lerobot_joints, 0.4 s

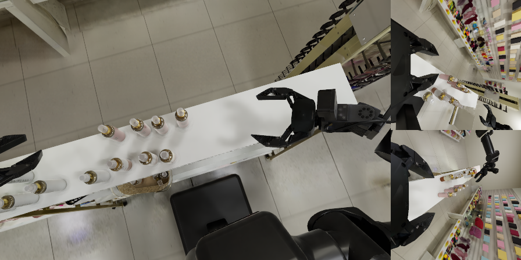R joints 54 -75 -79 -146 -87 42 28, 340 -152 207, 39 77 -50, 89 -45 0, 103. L joints 68 82 89 -98 53 31 -73, 431 435 203, 43 -66 -61, -84 -55 0, 60. Camera 242 31 794, 17 -5 -98, -29 -96 0
{"right_j1.pos": 54.2, "right_j2.pos": -74.8, "right_j3.pos": -78.7, "right_j4.pos": -145.8, "right_j5.pos": -86.9, "right_j6.pos": 42.5, "right_j7.pos": 28.2, "right_grip.pos": 100, "left_j1.pos": 67.7, "left_j2.pos": 81.8, "left_j3.pos": 88.8, "left_j4.pos": -97.6, "left_j5.pos": 52.7, "left_j6.pos": 31.4, "left_j7.pos": -72.8, "left_grip.pos": 58}

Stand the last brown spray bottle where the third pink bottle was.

{"done": true}
